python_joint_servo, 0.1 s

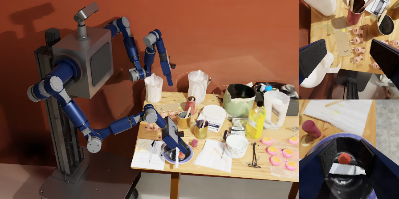R joints -58 90 61 -83 8 75 11, 582 -98 72, 56 19 -80, 33 -94 1, 36. L joints -120 -113 127 -123 25 152 -42, 384 274 227, 24 10 -96, 38 -93 0, 74. Camera 872 -1410 1286, -28 78 -56, 94 34 0
right.servo_j([-1.017, 1.579, 1.067, -1.446, 0.138, 1.313, 0.196])
right.gripper.move(0.036)
left.servo_j([-2.099, -1.967, 2.221, -2.149, 0.439, 2.649, -0.727])
left.gripper.move(0.074)

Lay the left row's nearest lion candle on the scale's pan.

right.servo_j([-1.042, 1.443, 1.091, -1.615, 0.336, 1.378, 0.060])
right.gripper.move(0.046)
left.gripper.move(0.073)
